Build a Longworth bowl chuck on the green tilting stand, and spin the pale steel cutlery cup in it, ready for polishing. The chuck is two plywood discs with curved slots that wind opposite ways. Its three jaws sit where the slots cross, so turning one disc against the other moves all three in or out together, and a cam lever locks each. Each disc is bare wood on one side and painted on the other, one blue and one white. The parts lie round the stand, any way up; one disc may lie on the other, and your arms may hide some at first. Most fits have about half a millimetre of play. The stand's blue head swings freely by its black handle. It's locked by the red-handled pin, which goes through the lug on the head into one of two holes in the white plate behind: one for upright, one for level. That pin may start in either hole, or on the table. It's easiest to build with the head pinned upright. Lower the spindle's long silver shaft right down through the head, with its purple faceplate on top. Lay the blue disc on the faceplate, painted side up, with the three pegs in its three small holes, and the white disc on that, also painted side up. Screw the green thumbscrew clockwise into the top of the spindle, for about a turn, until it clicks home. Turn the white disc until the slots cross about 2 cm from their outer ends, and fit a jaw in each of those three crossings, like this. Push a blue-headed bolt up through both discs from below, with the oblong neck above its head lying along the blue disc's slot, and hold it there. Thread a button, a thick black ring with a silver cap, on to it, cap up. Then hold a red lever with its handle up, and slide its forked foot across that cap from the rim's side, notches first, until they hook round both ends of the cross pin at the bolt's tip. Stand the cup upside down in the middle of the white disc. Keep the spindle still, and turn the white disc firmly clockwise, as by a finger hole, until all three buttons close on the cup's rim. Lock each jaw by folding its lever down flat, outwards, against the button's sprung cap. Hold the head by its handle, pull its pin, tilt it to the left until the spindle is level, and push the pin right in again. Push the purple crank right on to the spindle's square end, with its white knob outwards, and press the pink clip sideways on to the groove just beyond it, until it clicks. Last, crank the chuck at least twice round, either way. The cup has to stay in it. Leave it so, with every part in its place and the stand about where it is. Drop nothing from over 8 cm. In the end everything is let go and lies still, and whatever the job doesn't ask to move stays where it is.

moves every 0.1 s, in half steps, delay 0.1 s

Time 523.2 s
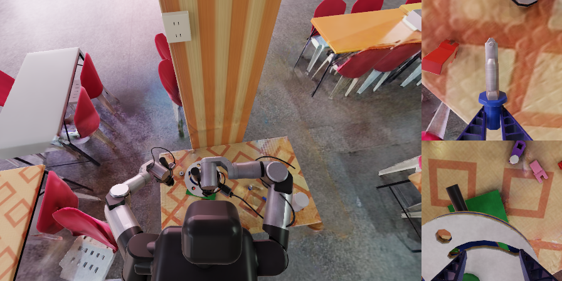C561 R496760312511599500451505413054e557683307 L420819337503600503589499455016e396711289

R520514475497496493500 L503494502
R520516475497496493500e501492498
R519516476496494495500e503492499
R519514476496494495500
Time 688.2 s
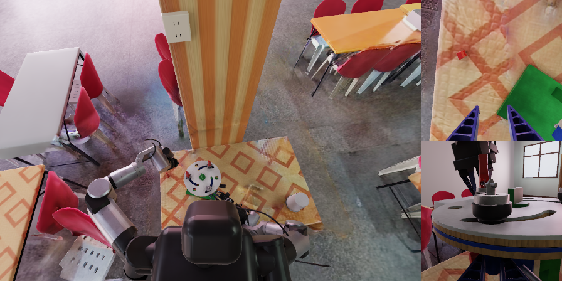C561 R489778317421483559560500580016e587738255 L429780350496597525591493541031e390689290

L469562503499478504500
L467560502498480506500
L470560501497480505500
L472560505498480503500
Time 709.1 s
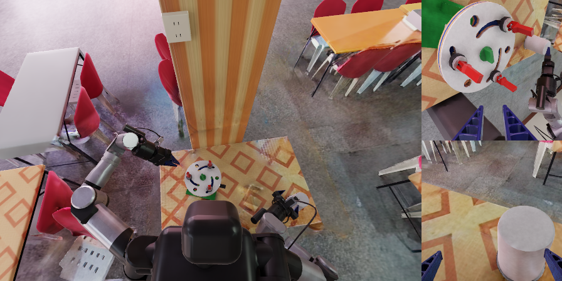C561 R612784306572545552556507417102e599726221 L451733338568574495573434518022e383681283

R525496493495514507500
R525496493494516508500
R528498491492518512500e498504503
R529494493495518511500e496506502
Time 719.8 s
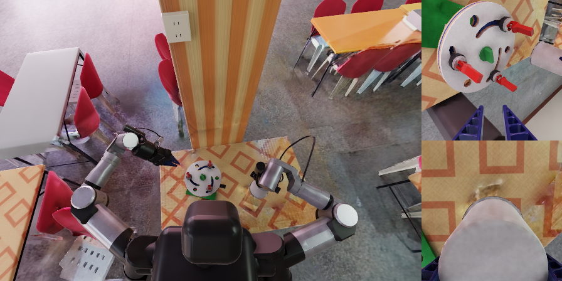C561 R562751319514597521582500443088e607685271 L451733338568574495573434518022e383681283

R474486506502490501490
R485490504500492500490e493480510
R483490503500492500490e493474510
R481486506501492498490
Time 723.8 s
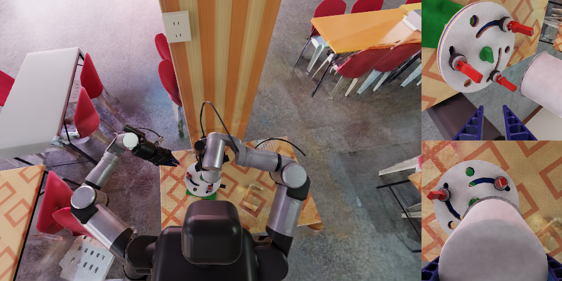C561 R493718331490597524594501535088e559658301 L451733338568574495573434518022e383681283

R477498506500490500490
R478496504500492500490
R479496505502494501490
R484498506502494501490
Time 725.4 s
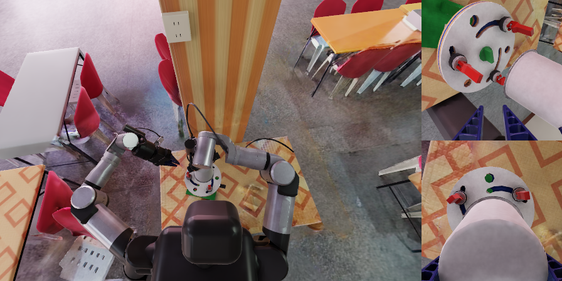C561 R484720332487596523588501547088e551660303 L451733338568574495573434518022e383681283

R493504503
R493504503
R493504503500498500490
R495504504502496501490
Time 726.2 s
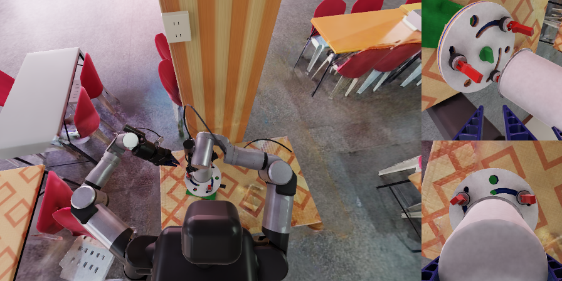C561 R482722333486596522587501550088e550661303 L451733338568574495573434518022e383681283

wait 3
R499506502
R499510504
R499514504
R499514504
R501522503
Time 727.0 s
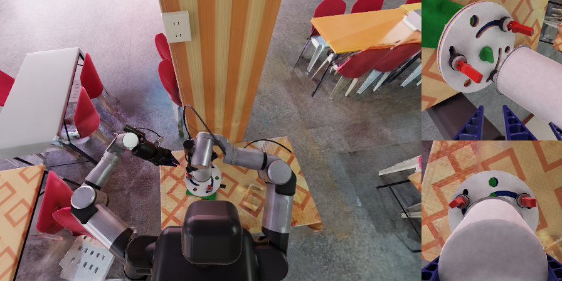C561 R481724334486596523587501550088e550662304 L451733338568574495573434518022e383681283

R502528501
R501530498
R501530498
R501530498
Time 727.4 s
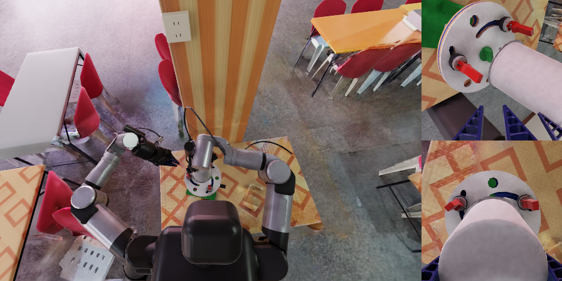C561 R481729334486596523587501550088e550664304 L451733338568574495573434518022e383681283

R501530498
R499518497
R499518497
R500520500
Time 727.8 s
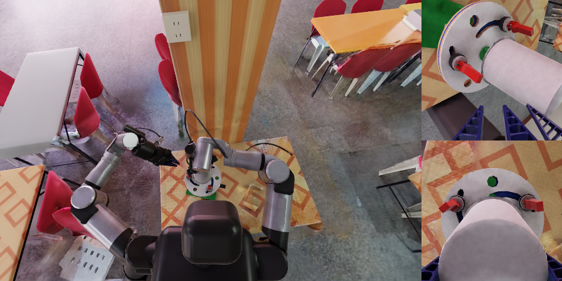C561 R481733334486596523587501550088e551666305 L451733338568574495573434518022e383681283

R501520498
R501518498e504520505
R501518498e504520505
R501516496
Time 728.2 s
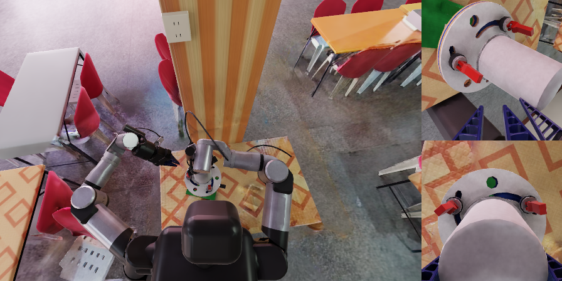C561 R482738334486596523587501550088e551669306 L451733338568574495573434518022e383681283

R499512497
R499512497
R501512498
R500512500
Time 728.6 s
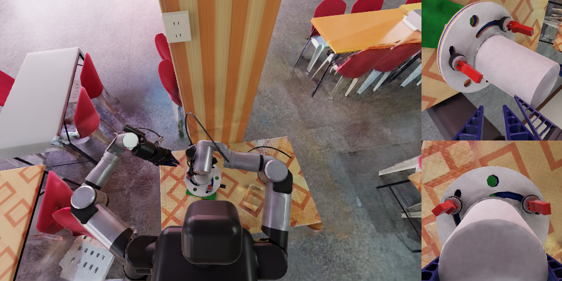C561 R481739334486596523587501550088e551670306 L451733338568574495573434518022e383681283

R501512498
R499510497
R501508498
R500506500
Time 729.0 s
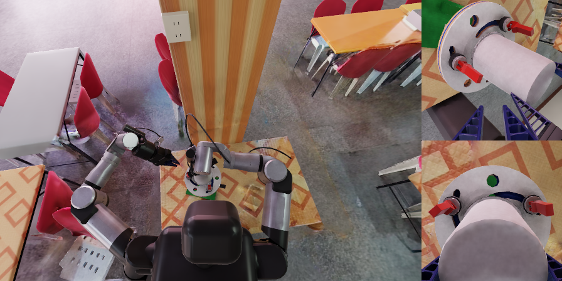C561 R481741334486596523587501550088e551671306 L451733338568574495573434518022e383681283

R501508498
R501508498
R501510498
R500508500
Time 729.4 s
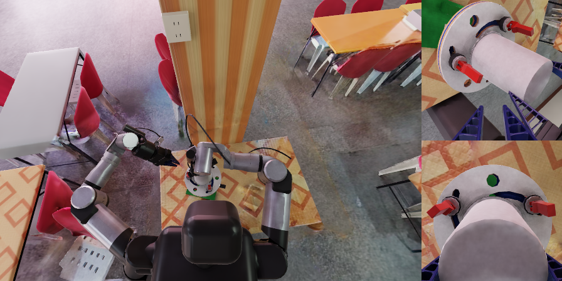C561 R481743334486596523587501550088e551672306 L451733338568574495573434518022e383681283

R499508497
R501508498
R501510498
R501510498
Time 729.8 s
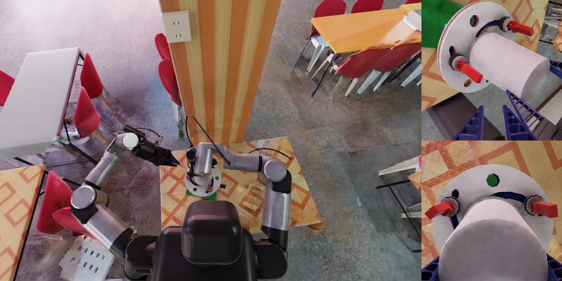C561 R481744334486596523587501550088e551673306 L451733338568574495573434518022e383681283

R499506497
hold
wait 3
R501504498
hold
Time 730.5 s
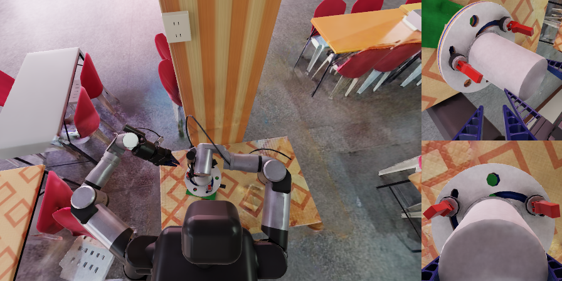C561 R481745334486596523587501550088e551673306 L451733338568574495573434518022e383681283

hold
hold
hold
R500500500500500500516
R500500500500500500516
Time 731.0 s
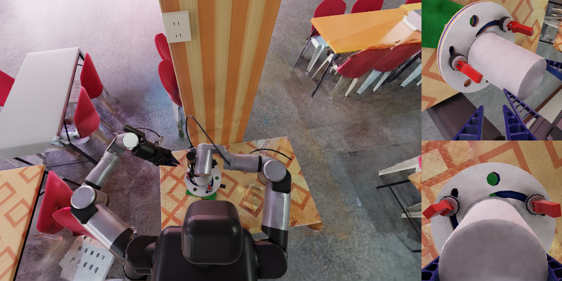C561 R481745334486596523587501550089e551673307 L451733338568574495573434518022e383681283

R500500500500500500513
hold
hold
hold
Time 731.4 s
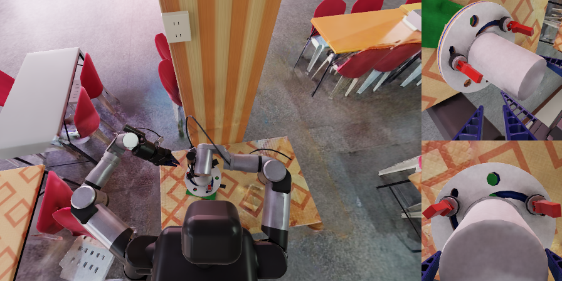C561 R481745334486596523587501550102e551673306 L451733338568574495573434518022e383681283

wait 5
R502488497
R503476495
R503470495
R505470493
R505470493
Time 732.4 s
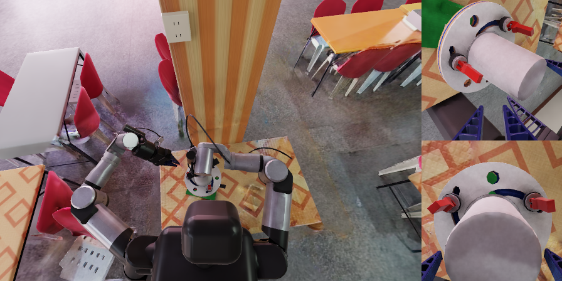C561 R482740333486596523587501550102e552671306 L451733338568574495573434518022e383681283

R506470495
R508472496
R509472494502502501500
R508476496
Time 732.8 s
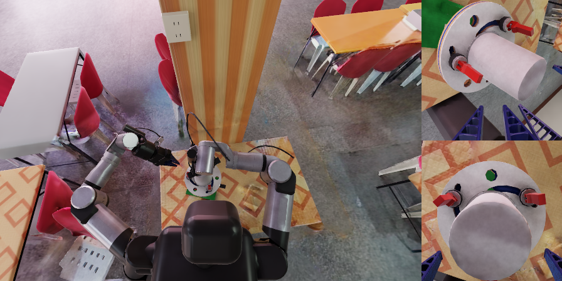C561 R484734332486596523587501549102e554668305 L451733338568574495573434518022e383681283

R516482499503502499460
R523486502503502499460
R525488503503502499460
R520490502501504498471
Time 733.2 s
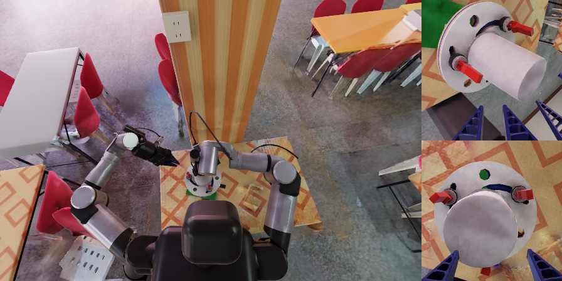C561 R488732332486596526588500548057e557666304 L451733338568574495573434518022e383681283

R522496503501504498483
R527498507504504498494
R529500508506506499500
R530502506506506499500
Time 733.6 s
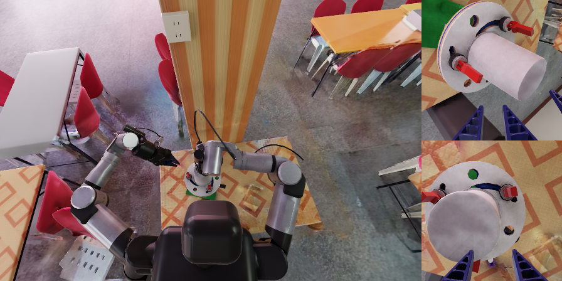C561 R493731333488595528590498544040e561665303 L451733338568574495573434518022e383681283

R529502508503506499500
R526504508503506499500
R528504509504506498500
R529506508504506498500
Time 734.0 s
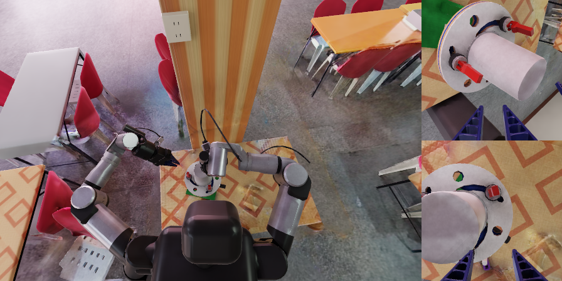C561 R498731335490594532591496540040e566665302 L451733338568574495573434518022e383681283

R528506509506506499500
R529506508506506499500
R529504508504506498500
R524504507504506498500
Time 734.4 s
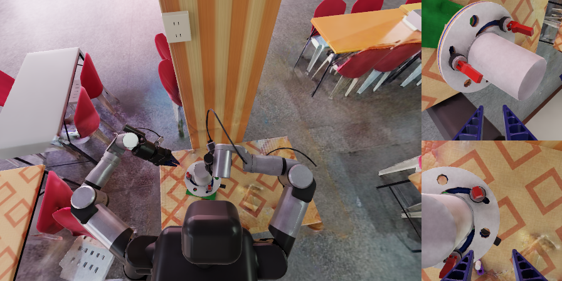C561 R504732337493593536593494536040e570665300 L451733338568574495573434518022e383681283

R523506509504506498500
R526506508504506498500
R528506509506508499500
R528506509507506497500
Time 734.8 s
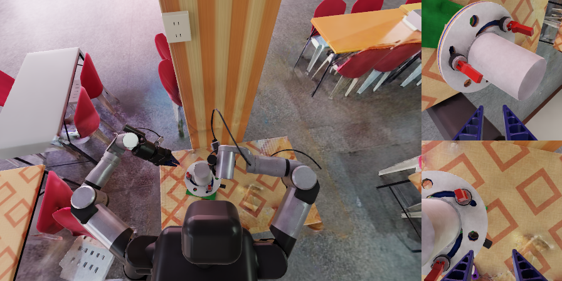C561 R509733339495592540595491531040e573665299 L451733338568574495573434518022e383681283

R529506508507506497500
R529506508506508499500
R528506509504506498500e518512495
R528508509507506497500e515514496 L503508495501498503477
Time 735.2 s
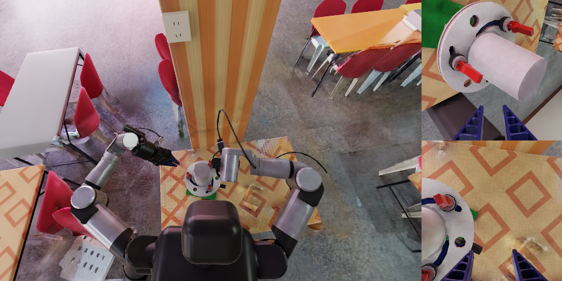C561 R515734341499590544596489526040e576666298 L451733338568574495573434518022e383680282

R526506508506506499500 L508514488503494507477
R527506507506506499500 L511520484503494509491
R529506510507508497500 L511520484502496508500
R529508508507506497500 L510520482502496508500
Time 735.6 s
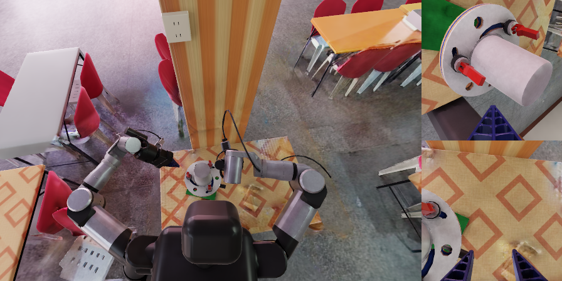C561 R520735343502587549597487520040e579667296 L453736336564577500575438520000e381679280

R529506508507506497500 L509520484504494508500
R529508508506508499500 L511520484503494507500
R529508508507508497500 L511520484502496508500
R529508508507506497500 L511520484503496509500
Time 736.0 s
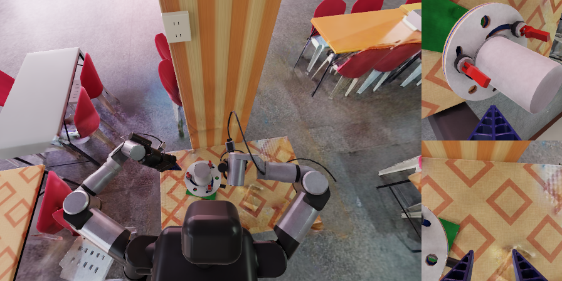C561 R527736346506584554598484514040e583668294 L456740333558581505578442523000e379678277

R527508507507506497500 L511518484504494508500
R529506508507506497500 L511518484503494507500
R527508507507506497500 L511518484502496508500
R529508508507508497500 L510518485503496509500
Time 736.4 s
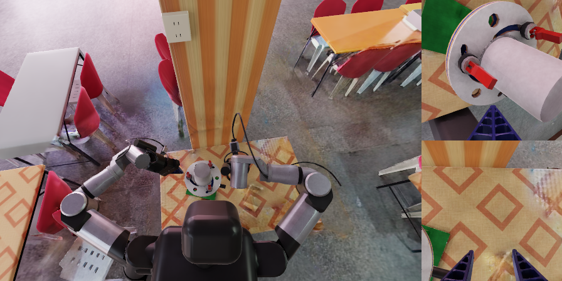C561 R531737348509581558598482509040e585669293 L457744330554584509580446526000e379676276

R528508505507506497500 L510518485504496508500
R530506506507506497500 L511518484503494507500
R530508506507506497500 L511518484502494508500
R529508508508506498500 L511518484503496509500
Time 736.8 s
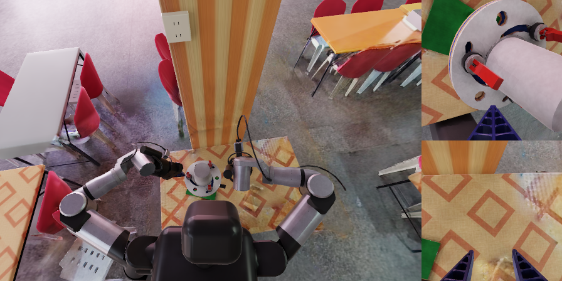C561 R537738349513578562598481503040e587670291 L459748328548587513582451529000e379676276

R528510505508506498500 L514518483504496508500
R528510505507506497500 L515520481503496507500
R528508505508506496500 L515520481502496508500
R525506505507506497500 L513516485503496507500
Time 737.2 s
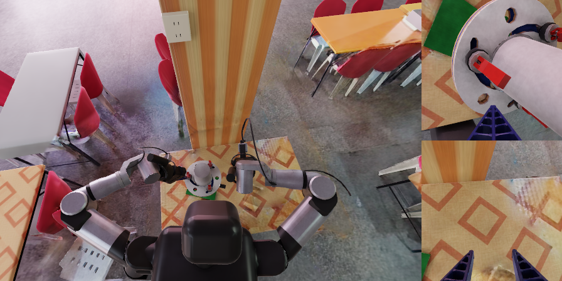C561 R543739351517573566598479498040e590671290 L461752325541589518584455532000e379675277

R525508503507504497500 L511516484503496507500
R528508505509506497500 L513520482502494508500
R529510503509506497500 L516520480503496509500
R530510506509504497500 L514520480503496509500
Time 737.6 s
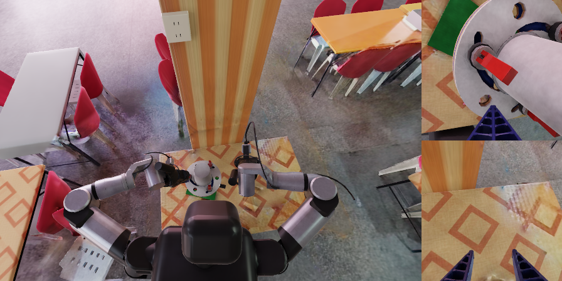C561 R549741353521567571597478492040e592673288 L464756322534591523584460535000e382676280

R531510504509506497500 L514522480503494509500
R529510503508506498500 L514522480503494509500
R528510502509504497500 L515522479503496509500
R527510504509504497500 L514522480503496509500
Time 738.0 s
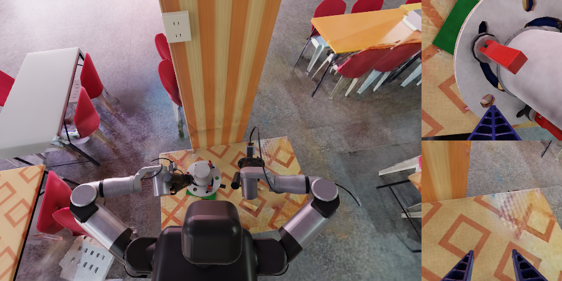C561 R553742354524561575597477487040e594675287 L466760319527593526585464539000e385677284

R526510501508504496500 L514522480502496508500
R528508502509504497500 L513520482502494508500
R526510501509504497500 L513520482502494511500
R526510501509504497500 L514522480502496511500
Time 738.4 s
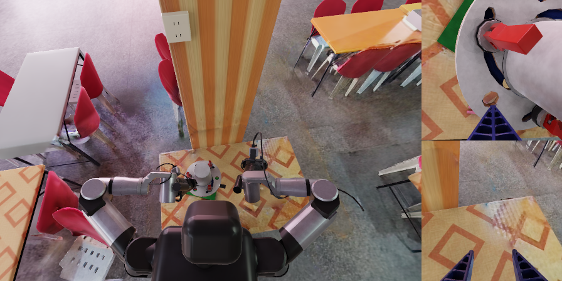C561 R559743355527555579596476483040e596677286 L468764316519594529585469543000e390680289

R526512501512504496500 L509512487501498506500
R530514502515502496500 L502504494
R529516500515502496500
R530516499514502497500
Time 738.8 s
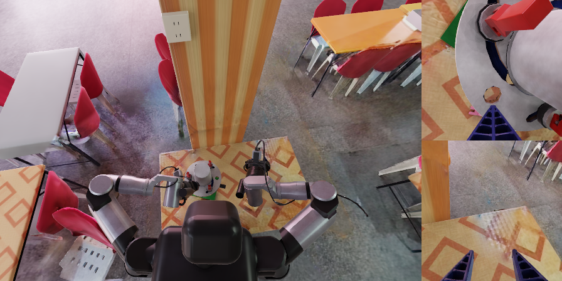C561 R564745357530544584595477479040e597681284 L469765314517594530585471543000e393682292

R518512498508502498500
R519514496512500496500
R520514499522498496500
R527526492518498495500
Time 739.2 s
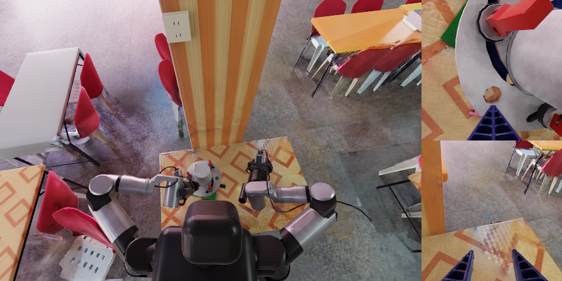C561 R567746357530533590595478476040e599686282 L469766314517594530585471543000e393682292

R518526491522494496500
R514528487527492497500e513564475
R510528485515494496500e513552475
R505522486511494498500
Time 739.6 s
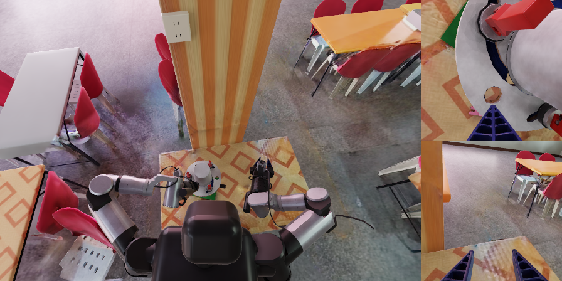C561 R570751355525517595595480478040e600695279 L469766314517594530585471543000e393682292

R490516490517488500500
R493528483517488497500
R491526482514490497500e506546470
R487522484510490500500e508542467
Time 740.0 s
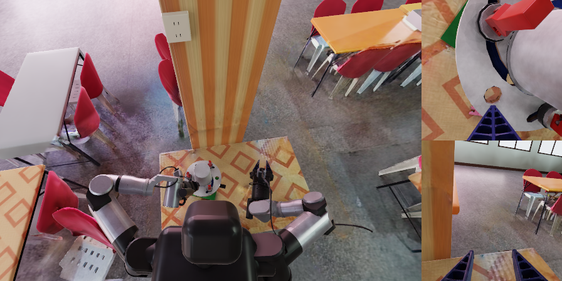C561 R567754352516504599597482485040e601703276 L469766314517594530585471543000e393682292

R486518485509490501500
R483516486510488500500
R488516489506492499500
R488516489504492501500e503524478
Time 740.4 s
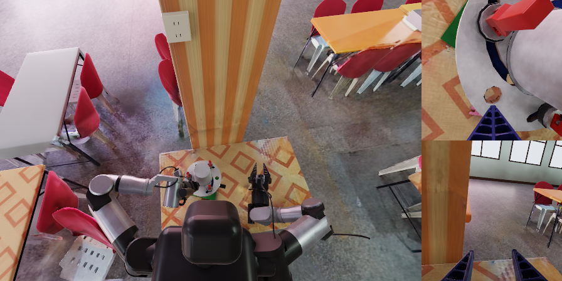C561 R563757350509498600598483491040e601709272 L469766314517594530585471543000e393682292

R482512487506490502500e504528473
R486518485504492501500
R480514486506490502500
R480516486506490502500
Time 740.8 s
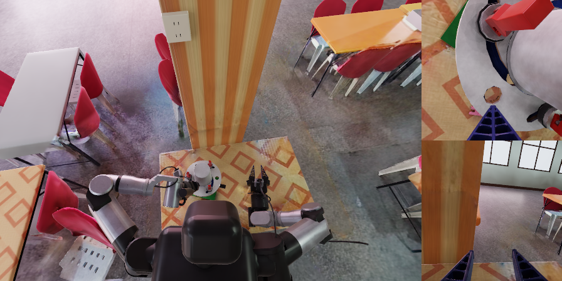C561 R559759347501493600599485498040e601713269 L469766314517594530585471543000e393682292

R485516487504492501500
R484514489504492501500e500518483
R480514486503490499500e499518480
R481514485502492501500
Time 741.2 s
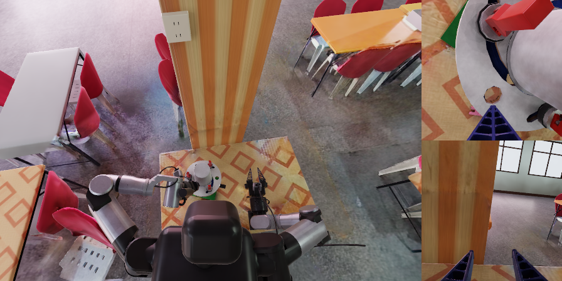C561 R554762344493490599599485505040e600717267 L469766314517594530585471543000e393682292

R480512486503492502500
R477512487504490501500
R480514486504490501500
R485512487503492502500
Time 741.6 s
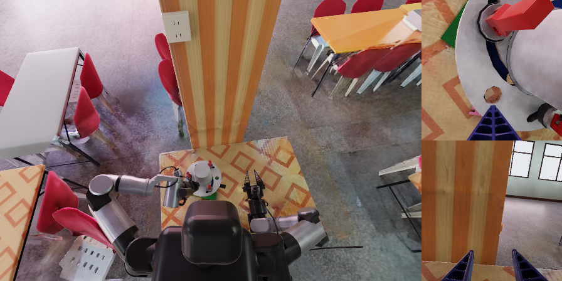C561 R550764342486486598598487512040e599719265 L469766314517594530585471543000e393682292

R485512487502492501500
R480512486502492501500e499514484
R479514485502492501500e497516483
R480512486502492501500
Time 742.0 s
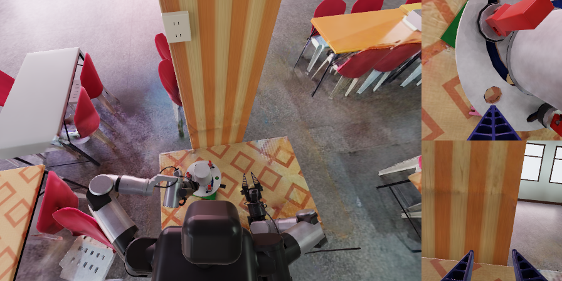C561 R545767339480485597598488518040e598722264 L469766314517594530585471543000e393682292

R479510488502492501500
R479512485502490501500
R479514485502490501500
R480514486502492501500
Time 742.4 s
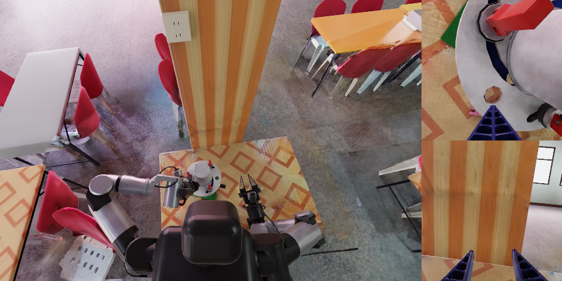C561 R541768336474483595596489525040e597724263 L469766314517594530585471543000e393682292

R477512484501492503500
R479512485501492503500e496514485
R479512485502492501500e497514483
R482512487502492501500
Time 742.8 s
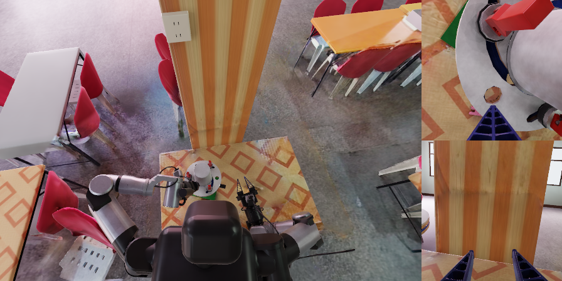C561 R536771333468482593595490531040e596727262 L469766314517594530585471543000e393682292

R477510487501492503500
R479512485502492501500
R477512484502492501500
R479512485499492502500
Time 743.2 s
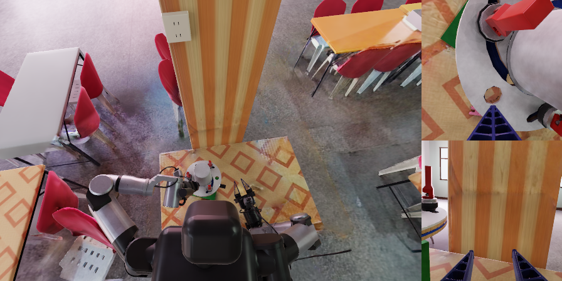C561 R531773330462480591593491536040e594729261 L469766314517594530585471543000e393682292

R479510485499492502500
R479510485501492503500e495512487
R476510486501492503500e494512484
R480512486500492500500
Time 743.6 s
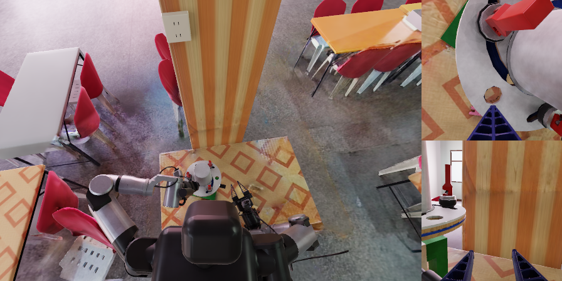C561 R526775326457480588590493542040e592731260 L469766314517594530585471543000e393682292

R479510488502492501500
R477510487501492503500
R477508487499492502500
R479508485499492502500
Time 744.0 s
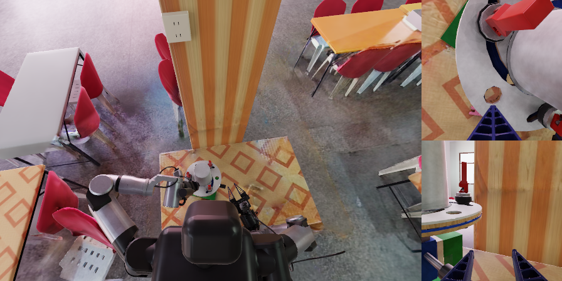C561 R521776324452479585588495548040e590733260 L469766314517594530585471543000e393682292

R476508486501492503500
R476510486501492503500
R477510487499494502500e492512487
R477508487500494500500e493512485
